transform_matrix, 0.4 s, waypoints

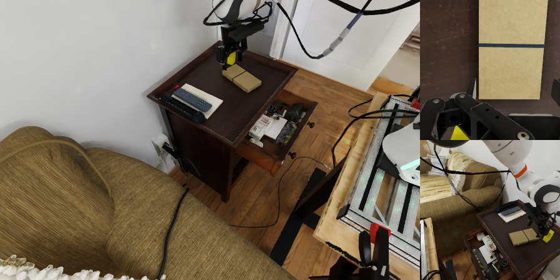R 657 -109 45, -16 4 -99, 23 97 1, 88. Camera 235 540 587, 38 -43 -82, -78 -63 -4
matrix: -0.961 0.227 -0.160 0.657 0.223 0.974 0.043 -0.109 0.166 0.006 -0.986 0.045; gripper: 0.088

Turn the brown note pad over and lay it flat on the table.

matrix: -0.961 0.223 -0.165 0.653 0.219 0.975 0.043 -0.110 0.170 0.005 -0.985 0.009
